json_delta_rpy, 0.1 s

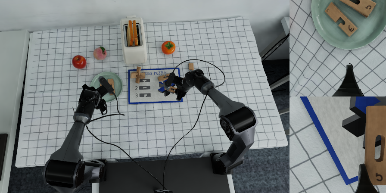R 363 -133 49, 8 12 -99, 89 -45 2, 28. L 323 285 137, 31 16 -94, -74 -58 -34, 46. Camera 42 58 974, 31 -1 -95, -6 -100 -1

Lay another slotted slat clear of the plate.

{"right": {"position": {"x": -14.4, "y": 15.6, "z": -0.3}, "rotation": {"roll": 0.1, "pitch": 0.1, "yaw": 6.5}, "grip": 0.00}, "left": {"position": {"x": -15.7, "y": 6.6, "z": 2.8}, "rotation": {"roll": -4.1, "pitch": -1.4, "yaw": 4.7}}}
